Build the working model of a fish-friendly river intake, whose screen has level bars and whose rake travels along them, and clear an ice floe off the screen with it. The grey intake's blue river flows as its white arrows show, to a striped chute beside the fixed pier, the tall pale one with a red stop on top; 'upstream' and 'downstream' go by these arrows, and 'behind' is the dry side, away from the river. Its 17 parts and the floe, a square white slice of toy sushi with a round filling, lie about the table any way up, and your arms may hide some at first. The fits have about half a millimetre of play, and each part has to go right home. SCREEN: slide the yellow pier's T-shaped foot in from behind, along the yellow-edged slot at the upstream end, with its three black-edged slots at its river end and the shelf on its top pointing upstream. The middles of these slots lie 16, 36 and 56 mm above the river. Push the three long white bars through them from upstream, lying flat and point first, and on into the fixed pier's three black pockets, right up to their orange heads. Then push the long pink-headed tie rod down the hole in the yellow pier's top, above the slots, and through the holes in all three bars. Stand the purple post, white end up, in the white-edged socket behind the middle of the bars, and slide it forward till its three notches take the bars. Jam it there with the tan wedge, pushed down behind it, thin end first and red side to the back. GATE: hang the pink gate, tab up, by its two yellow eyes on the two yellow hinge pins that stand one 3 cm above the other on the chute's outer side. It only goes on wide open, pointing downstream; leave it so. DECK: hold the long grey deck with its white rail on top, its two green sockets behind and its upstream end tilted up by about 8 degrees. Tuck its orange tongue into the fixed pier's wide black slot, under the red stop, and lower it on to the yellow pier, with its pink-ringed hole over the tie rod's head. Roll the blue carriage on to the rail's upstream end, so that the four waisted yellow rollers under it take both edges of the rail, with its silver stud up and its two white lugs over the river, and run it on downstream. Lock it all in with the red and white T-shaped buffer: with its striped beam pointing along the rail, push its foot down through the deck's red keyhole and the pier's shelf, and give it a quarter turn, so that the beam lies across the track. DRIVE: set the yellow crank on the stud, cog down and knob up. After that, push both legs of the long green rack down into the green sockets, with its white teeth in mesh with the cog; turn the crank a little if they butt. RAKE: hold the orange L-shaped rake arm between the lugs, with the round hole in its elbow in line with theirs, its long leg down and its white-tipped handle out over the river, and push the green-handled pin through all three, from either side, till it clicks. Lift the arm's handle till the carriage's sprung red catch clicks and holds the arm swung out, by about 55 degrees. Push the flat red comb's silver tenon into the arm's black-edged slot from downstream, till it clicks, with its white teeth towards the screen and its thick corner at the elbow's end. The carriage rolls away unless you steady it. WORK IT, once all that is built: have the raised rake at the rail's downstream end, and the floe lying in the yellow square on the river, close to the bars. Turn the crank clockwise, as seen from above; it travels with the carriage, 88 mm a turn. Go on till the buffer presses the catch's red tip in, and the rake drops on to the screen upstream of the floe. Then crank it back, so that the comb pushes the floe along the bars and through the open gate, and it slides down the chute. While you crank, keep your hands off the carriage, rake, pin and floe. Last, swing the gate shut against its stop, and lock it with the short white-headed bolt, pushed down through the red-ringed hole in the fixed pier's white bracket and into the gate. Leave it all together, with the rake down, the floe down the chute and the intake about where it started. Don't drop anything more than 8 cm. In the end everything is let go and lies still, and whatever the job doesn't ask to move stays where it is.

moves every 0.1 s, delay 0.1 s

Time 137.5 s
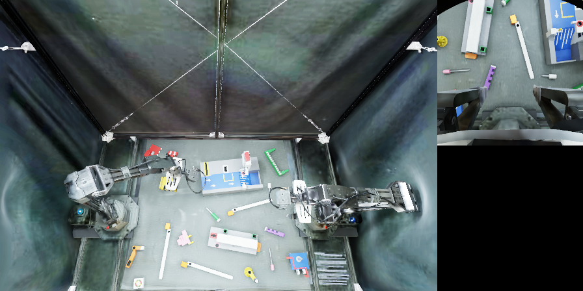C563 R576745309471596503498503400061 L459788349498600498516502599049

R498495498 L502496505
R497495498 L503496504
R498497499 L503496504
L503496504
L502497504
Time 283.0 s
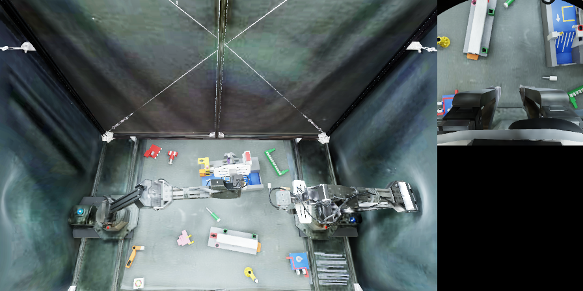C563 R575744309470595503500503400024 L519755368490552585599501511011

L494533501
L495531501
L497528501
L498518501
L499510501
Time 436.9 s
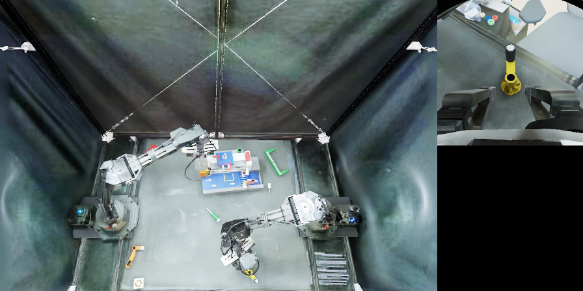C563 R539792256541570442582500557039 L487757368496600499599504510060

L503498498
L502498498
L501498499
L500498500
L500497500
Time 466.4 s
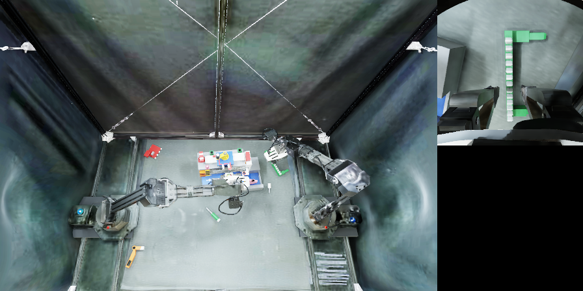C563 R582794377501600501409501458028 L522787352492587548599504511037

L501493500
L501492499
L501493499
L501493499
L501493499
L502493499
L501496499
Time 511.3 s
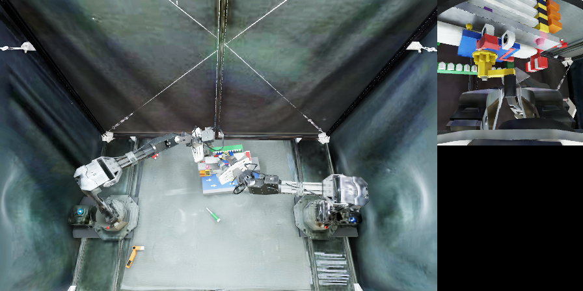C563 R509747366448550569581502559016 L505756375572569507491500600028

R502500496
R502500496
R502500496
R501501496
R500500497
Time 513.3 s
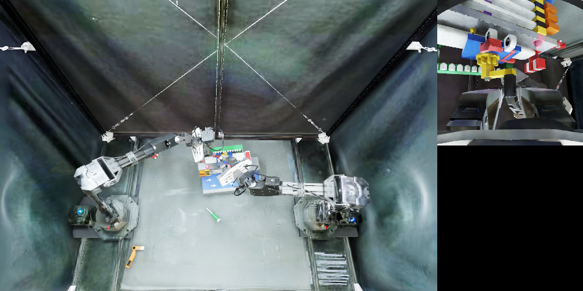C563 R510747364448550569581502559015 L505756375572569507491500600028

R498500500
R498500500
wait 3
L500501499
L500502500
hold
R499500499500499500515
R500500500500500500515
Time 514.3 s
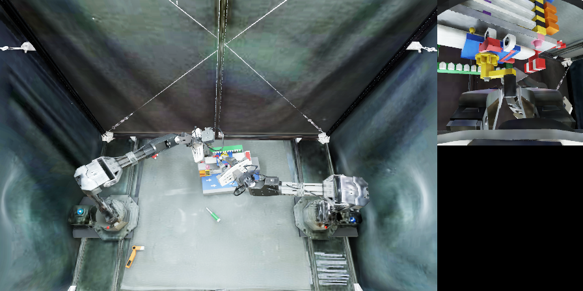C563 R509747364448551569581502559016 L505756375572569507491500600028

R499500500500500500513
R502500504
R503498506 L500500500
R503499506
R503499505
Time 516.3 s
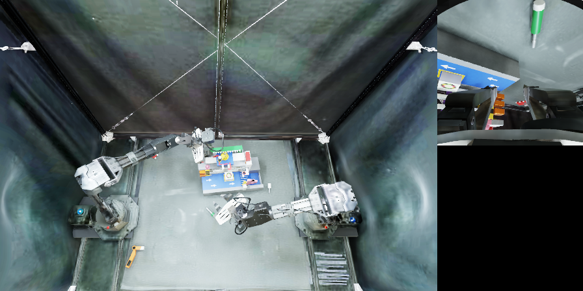C563 R507779324456577546575504566034 L505757375573568507490500600028

R509540449491497491500
R509530460493498493500 L500501499
R508523469495498494500
R506513482497499496500
R504507491
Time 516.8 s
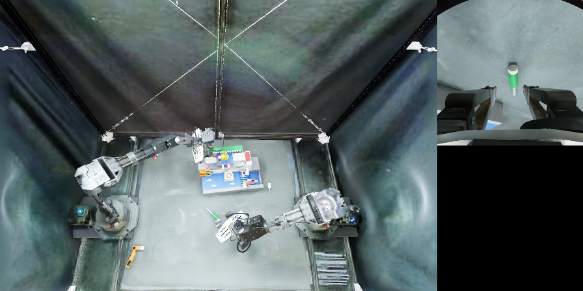C563 R510793307464586536574503567034 L505757375573568507490500600028

R502502495
R502501496
R502501496
R502501496
R502501497
R501501497 L499500501
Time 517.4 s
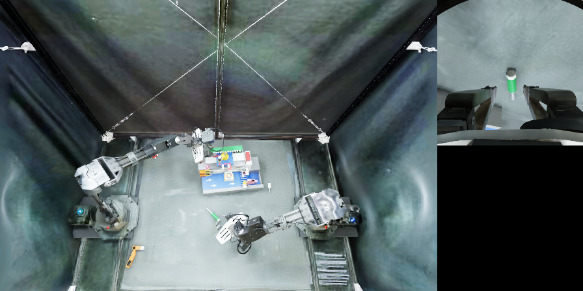C563 R510793306465587535574502568034 L505757375573568507491499600028

R501501499 L500499500
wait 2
L500498500
L500497500
L500498500
L500498500
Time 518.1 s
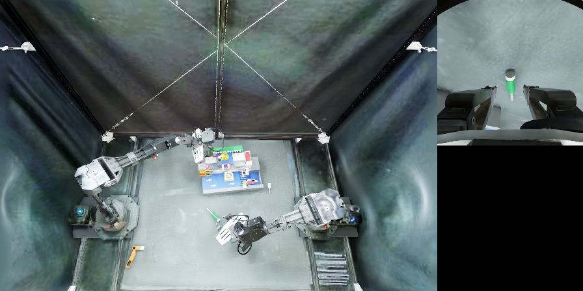C563 R511793305465587535573502568034 L505757375572569507490499600028

L500498500500500501490
L499499500
L499500500
hold
L499501499
L499502499
L499502499
L499503499
L499503499
L499503499
L499504499
L499504499
L499505499
L499504499
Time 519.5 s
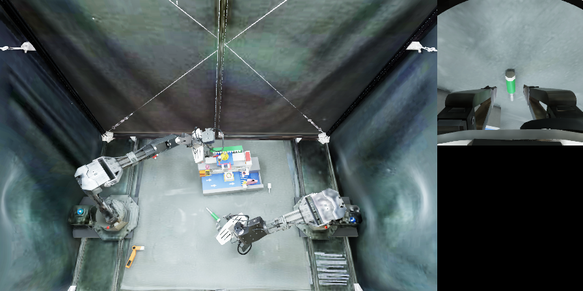C563 R511793305465587535573502568034 L505758375572569508490499600028

L499504499
L499504499
L499505499
L499505499
L500500500500500500490
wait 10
L500501500500500500514
L499501500500500500511
L500501500500500500510
hold
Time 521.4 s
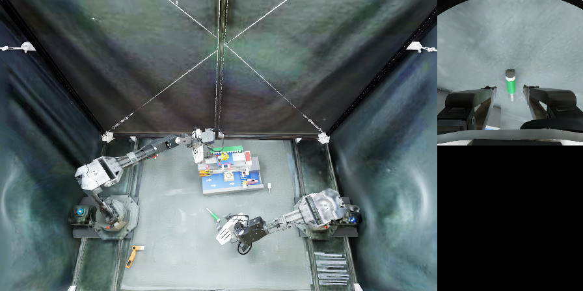C563 R511794305465587535573502568034 L505758375572569508490499600038

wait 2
L492491499
L484483498
L475474498
L471463501
L476473483498501501500
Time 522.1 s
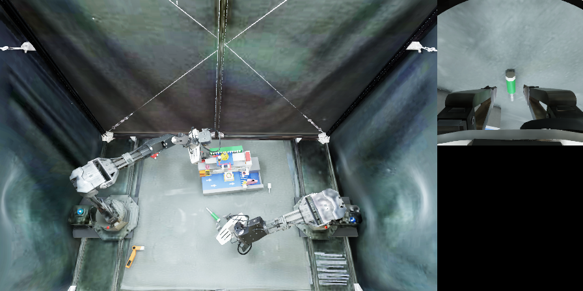C563 R511794305465587535573502568034 L500755373571570506492500600039

L483485464494503503500
L493498454492505505495
L500504450492506505495
L502507454493505506495
L501507457494504506500
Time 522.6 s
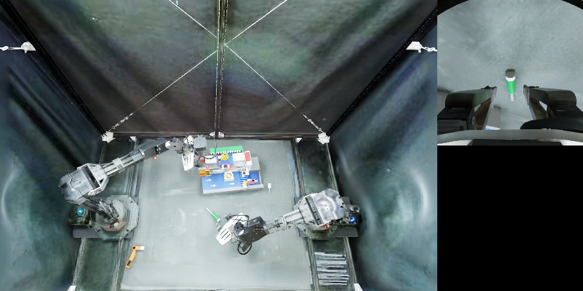C563 R511794305465587535573502568034 L495754359566575495495511599034

L498511450493505507500
L496515442492506509500
L492518433492507511500
L488520429492507513500
L482522429493507515500
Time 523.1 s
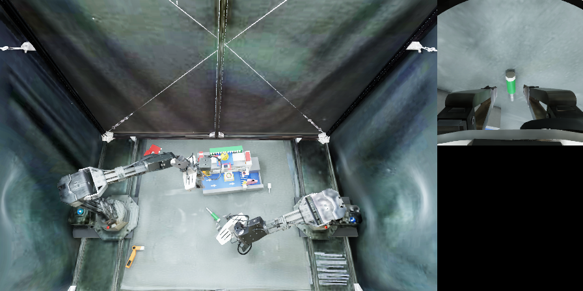C563 R511794305465587535573502568034 L493762335553583481499523597033

L478522432494506515500
L472522434495506516500
L468521436496506516500
L461521440498506517500
L458521442500506517500
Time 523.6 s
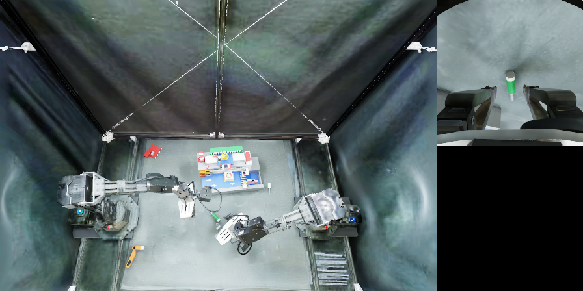C563 R511794305465587535573502568034 L482774306528591469499533595033

L452522447503506518500
L448522451504506518500
L442520457507507518500
L438520462509507518500
L434519471512507518500
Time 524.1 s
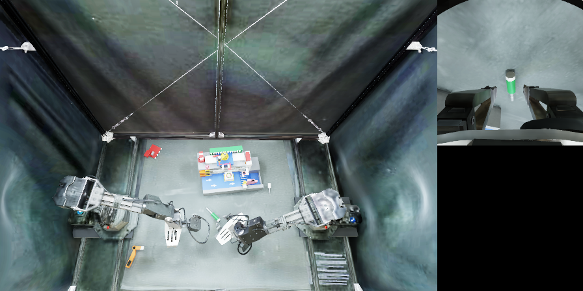C563 R511794305465587535573502568034 L461785283498596473497527596033

L431519477514506517500
L436516487515506514500
L442513493515506511500
L457509500513505507500
L469506503510504505500
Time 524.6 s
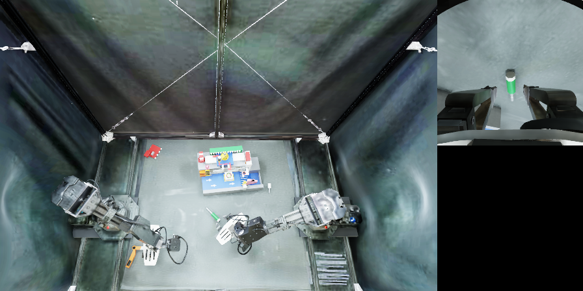C563 R511794305465587535573502568034 L434793274474596494500506600033

L483503504506502503500
L493500503503501501500
L498500502
hold
hold
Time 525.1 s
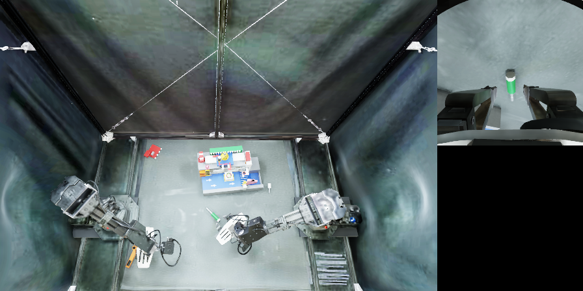C563 R511794305465587535573502568034 L428794275471596501502500600033

hold
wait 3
L500502501
L499505500
L499508500
L498509500
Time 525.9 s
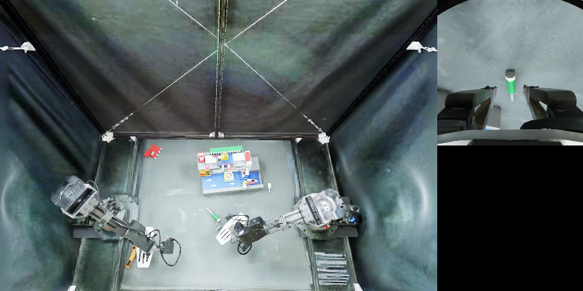C563 R511794305465587535573502568034 L427794275471596501503499600033

L497510501
L498509500
L497510500
L497510500
L497510500
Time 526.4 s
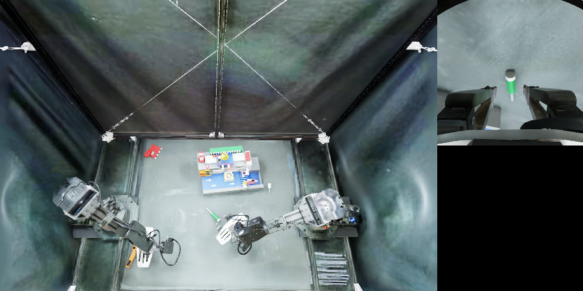C563 R511794305465587535573502568034 L427798275472596502502499600033

L497510499
L497510500
L497510500
L498507500
L499504500
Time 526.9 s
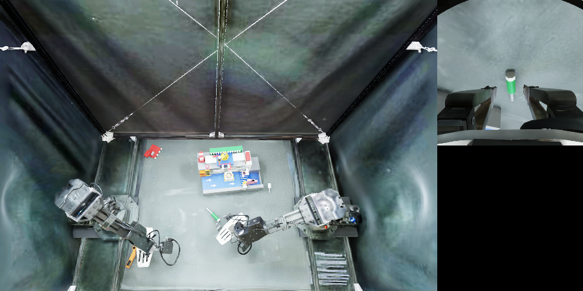C563 R511794305465587535573502568034 L426801275472596502502499600033

L499502500
L499502500
L499502500
L499502500
hold
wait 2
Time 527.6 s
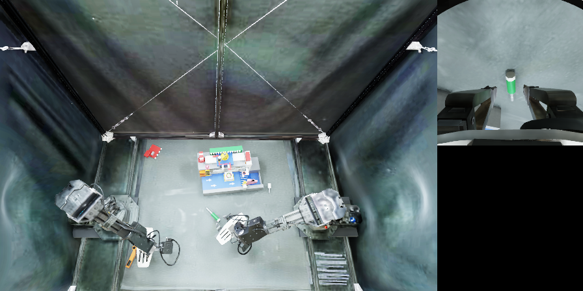C563 R511794305465587535573502568034 L426802275471596502502499600033

hold
hold
L500500500500500499468
L500500500499500499468
L500500500499500499481
L500500500500500500488
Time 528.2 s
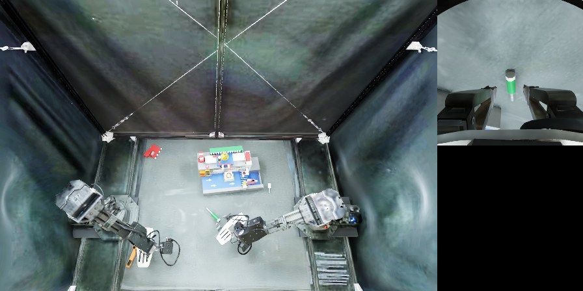C563 R511794305465587535573502568034 L426802275471596501503499600013

L500500500500500500488
L500499500500500500488
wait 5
R499502500
R498505502
R497507503500499501500
R497509504
R498509505500499500500
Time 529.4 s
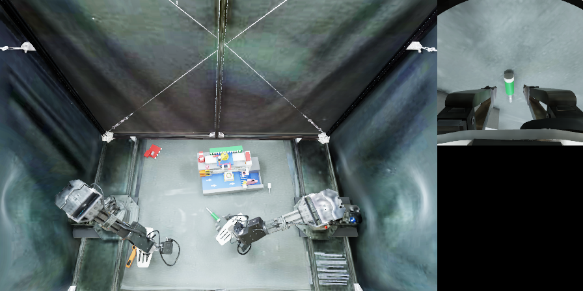C563 R510795305464587534572503569034 L426802275472596501503499600013

R499509506
R499508505
R499508506500499500500
R499509506
R498509506
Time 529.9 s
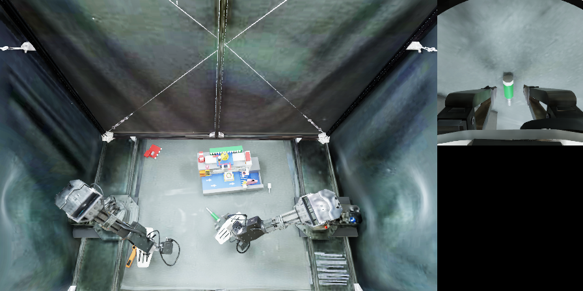C563 R508798306463587534571503570034 L426802275472596501503499600013

R499510506500499499500
R499510505
R499510505
R499509505501499499500
R500506504
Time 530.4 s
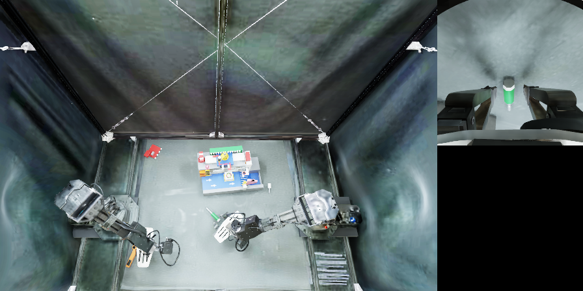C563 R507801307463587533570503571034 L426802275472596501503499600013

R500503503
R500501503
R501502503
R501502503
R501501502
R501501502
R501501501
hold
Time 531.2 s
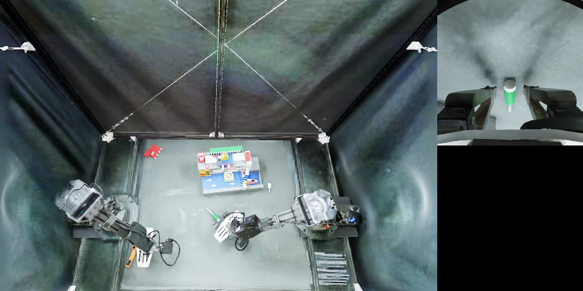C563 R507802308463587533570502572034 L426802275472596501503499600013

hold
R501501501500500500465
R500500500500500500465
R500500500500500500478
R500500500500500500486
R499499499500500501486
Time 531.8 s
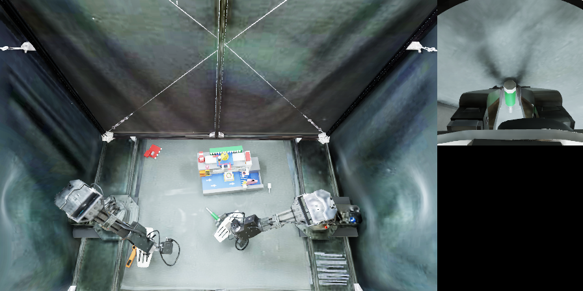C563 R507802308463587533569502572015 L426802275472596501503499600013

R499499499500500501486
hold
hold
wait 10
R500490500 L500490500
R499479499 L499479501
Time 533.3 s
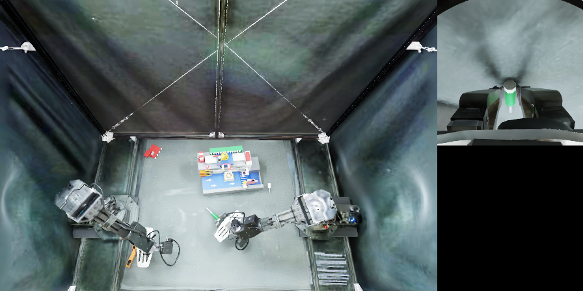C563 R507802309463587533570502572015 L425802275472596501503499600013

R515467496500501499490 L501466500
R528459492500501498490 L503459499
R546459489500501495490 L519466492492505493490
R557461486500500493490 L535477486485510485490
R564464489499500493490 L552492485481513477490
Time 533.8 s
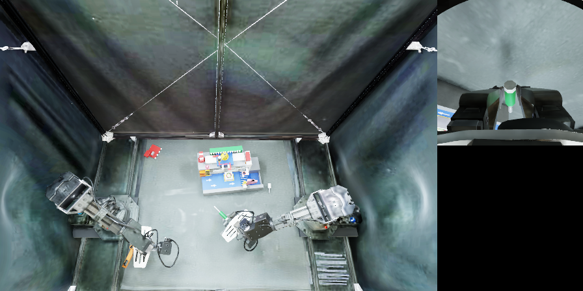C563 R519789307467588535571499570015 L428788274475597498508505600013

R566466492499499493490 L561501485480513472490
R552460506502494499490 L566504490484512469490
R538452517506489504490 L565505497488511467490
R513446530511486512490 L560503504493510468490
R494444537514485517490 L557501509496508470490
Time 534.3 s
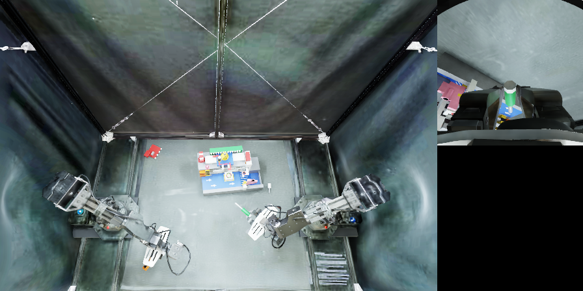C563 R541770309465587535566496575015 L453787268515595474537519591013

R481442540518485519490 L551499514500506473490
R476441540520486519490 L547497517502504474490
R477439536523486518490 L540496519504503477490
R478437535524487518490 L535496521505501479490
R481434532527487516490 L530495522506500482490
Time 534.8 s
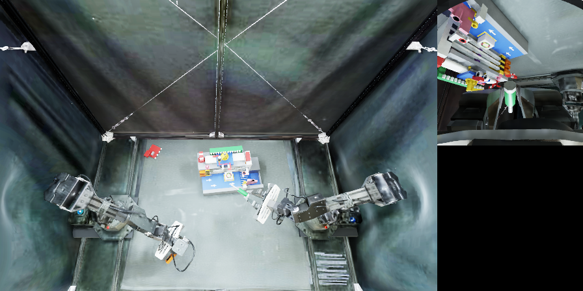C563 R534743324434561544549491587015 L473784273549582471551500586013

R484433530529488515490 L528495522507500483490
R489433528533489512490 L525495523508500484490
R493433526536489510490 L523494524509500484490
R499443525539491504490 L522492526510499485490
R502453523540493500490 L521492527510499485490
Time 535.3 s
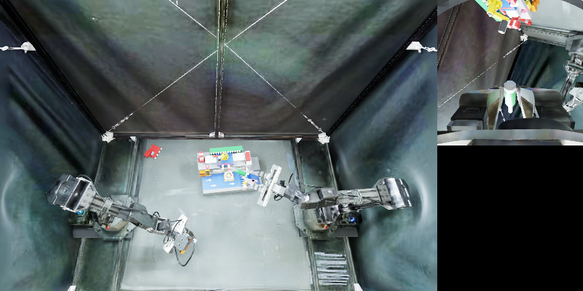C563 R530715336416524550538461584015 L484781281568570478550477583013

R504484526538496491490 L520491529511498485490
R505511529536499484490 L519489531512497484490
R505540530526502479490 L519486536515496483490
R506558531517505477490 L519484540517495483490
R508569528509507477490 L519480549521492482490
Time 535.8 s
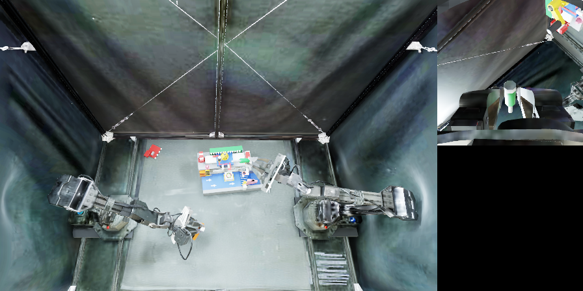C563 R533714347417511554527422557015 L492775293584553490541450576013

R511573526504508478490 L519475556525490480490
R516572523502508479490 L516472562528488480490
R520570523501508479490 L513469565530487481490
R520560520501507482490 L515470565530485484490
R520551516501506484490 L518471563529485486490
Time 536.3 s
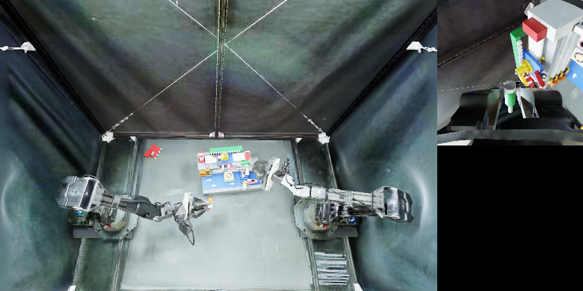C563 R540744357429532563508415552015 L500764316595525518513415550013

R518541512501505487490 L535481550519489491490
R516536510500505489490 L548492538509494494490
R511529509500504491490 L544500529503498497490
R506525507501503492490 L534502526
R494516504501502494490 L517500526
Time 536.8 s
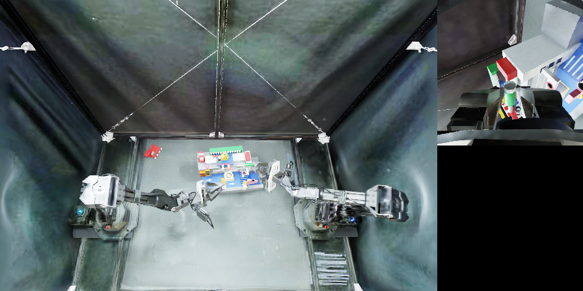C563 R546759360439542567499415552015 L515760333594511532501405531013

R485510502501501496490 L506498526
R484503500 L501497518
R488499500 L501497510
R493498502 L502497503
R494498502 L502497502
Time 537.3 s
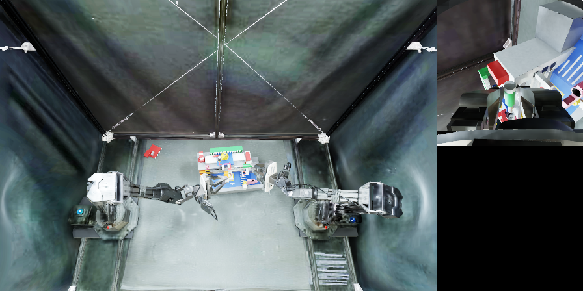C563 R544763361442544568497415553015 L518761340594511532500405531013

R494498501 L501498502
R495498502 L500498503
R496499501 L499499502
R498499501 L499499502
L500499500
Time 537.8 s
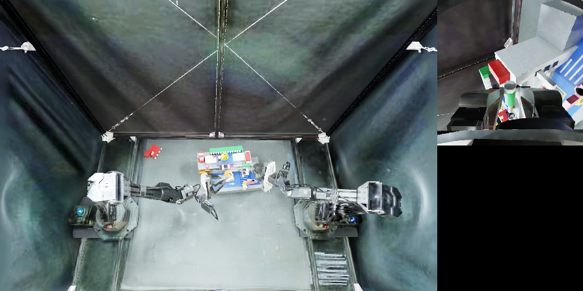C563 R543762361442544569497415552015 L518760340594510533499405531013

hold
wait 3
L500500502
L500500504500499501490
L499500506
L499500508
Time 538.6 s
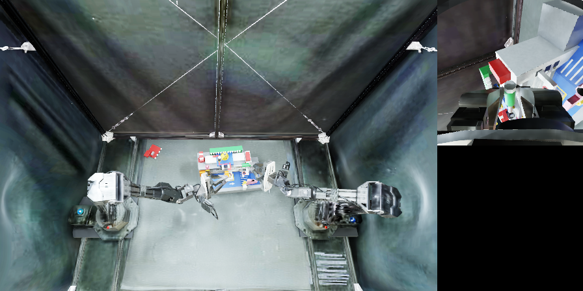C563 R543762361442544569496414552015 L518760341594510533499405531013

L499498509
L499498509
L499498508
L499500508
L500499508
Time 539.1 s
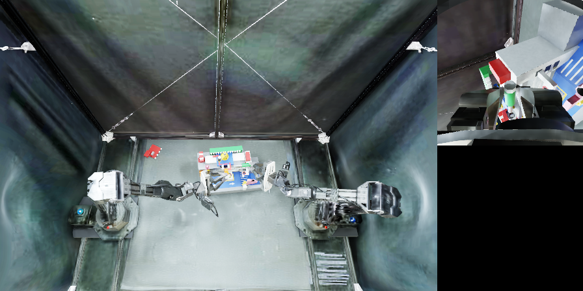C563 R543762361442544569496414552015 L518760344594511534500405531013

L499499508
L499500508
L499500508
L500500506
L500500503
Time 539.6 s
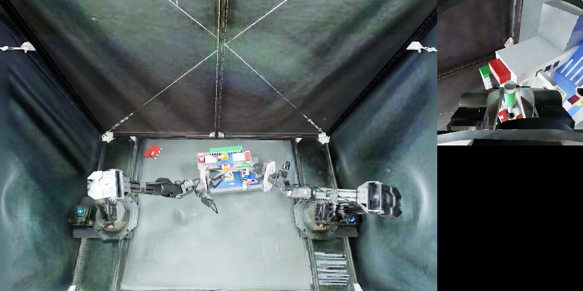C563 R543762361442544569496414552015 L518760347594511534500405531013

L500501502
L500501502
L500501502
L500501502
L499501502
L499501503
hold
L499501502
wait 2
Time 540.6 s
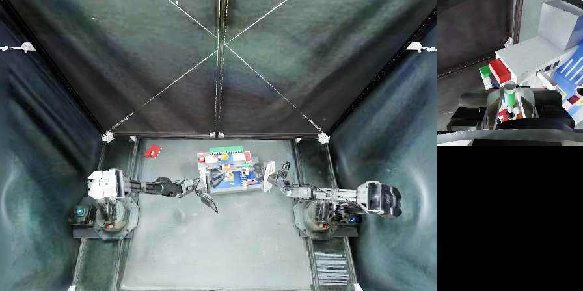C563 R543762361442544569496414552015 L518760347594511534500405531013

hold
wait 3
R498500500
R496501499
R495501499
R494500499
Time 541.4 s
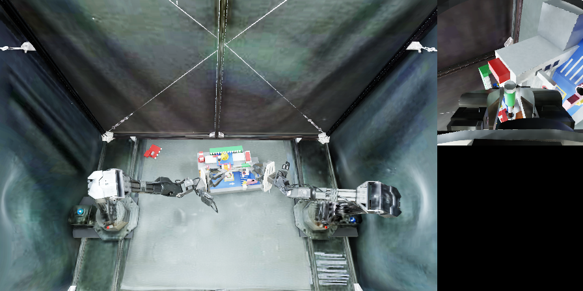C563 R542762361442544568496414552015 L518760348593511534500405531013

R495501500
R495501500
R494501500499500500490
R494500500
R494500500
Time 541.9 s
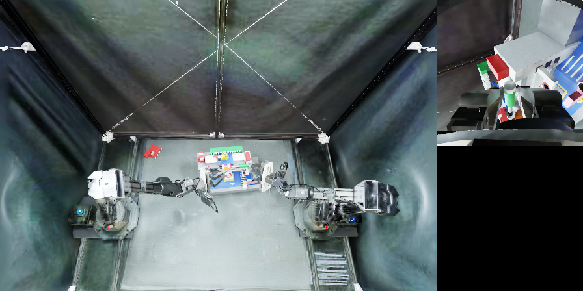C563 R540762361442544568496415552015 L518760348593511534500405531013

R493500499
R493500499
R493500499501500499490
R494501500
R494500500
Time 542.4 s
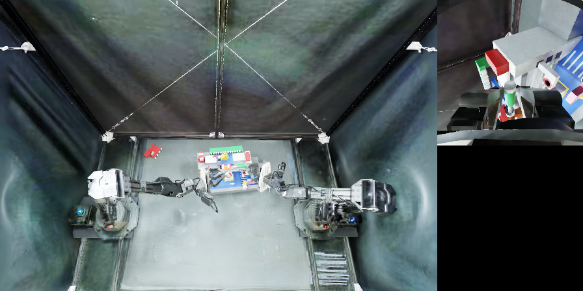C563 R538763361442545568495415552015 L518760348593511534499405531013

R493500500
R493500499
R494500500
R493500499
R493500499
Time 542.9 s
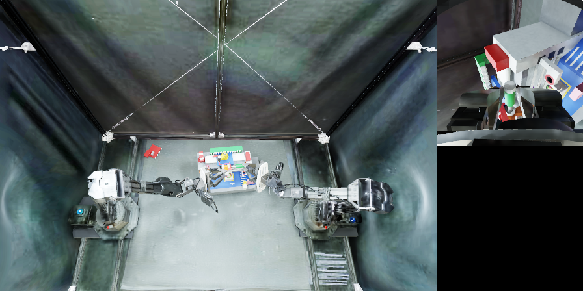C563 R535763360442545568495414551015 L518760348593511534499405531013

R492500499
R492500499
R493500499
R493500499
R492499499
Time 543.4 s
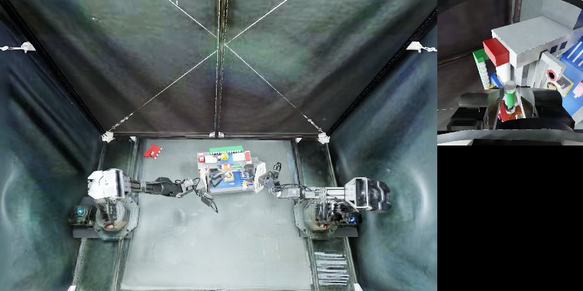C563 R533763360442545568495414551015 L518760348594511534499405531013

R492499499
R493500499
R493500499
R493500499499500501490
R495499499
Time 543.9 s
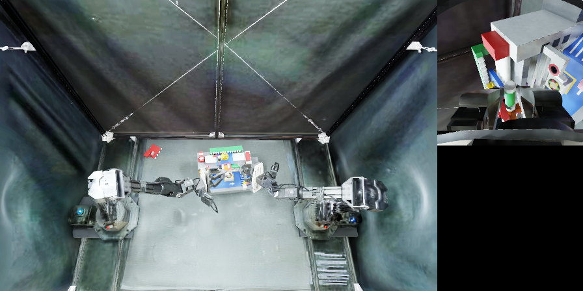C563 R530763360442545568495414552015 L518760347594511534499405531013

R497500499
R498500499
hold
R498499499
R498499499
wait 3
